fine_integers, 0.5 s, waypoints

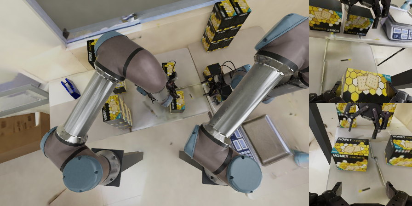R 486 -307 172, -5 66 -75, 99 10 2, 88. L 463 -126 168, -22 -57 -79, -94 -8 32, 88. Camera 83 1 1175, 29 4 -96, -1 -100 -4
48597,-30711,17170,-16939,-18914,-6593,8760,46258,-12589,16849,19290,-16058,2708,8760

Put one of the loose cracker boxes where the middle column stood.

44526,-24573,16804,-17354,-18780,-6824,8760,43002,-7908,16476,19008,-16417,2370,8760
